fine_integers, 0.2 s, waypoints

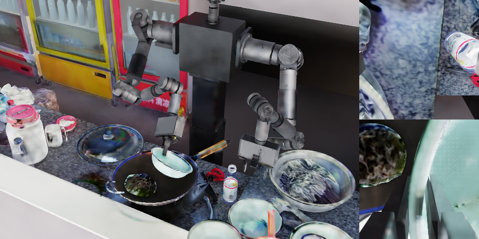R 545 35 274, 74 16 -65, 27 82 50, 9. L 459 417 257, 2 -2 -100, 1 -100 2, 80. Camera 1718 737 1381, -73 -39 -56, -47 88 0
54521,3530,27393,5926,22529,4798,865,45929,41731,25662,31176,134,349,8000

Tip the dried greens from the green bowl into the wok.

50238,7185,27668,7923,23732,7302,0,45930,41725,25674,31166,108,345,8000
